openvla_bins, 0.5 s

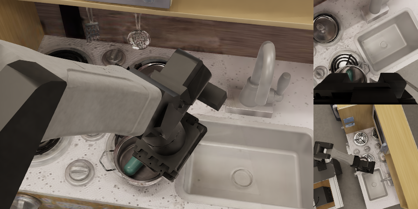R 9 115 661, 21 34 92, 80 48 -36, 27. Camera 645, 0 -59 -80

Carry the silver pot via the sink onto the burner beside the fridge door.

129 127 128 129 129 128 89
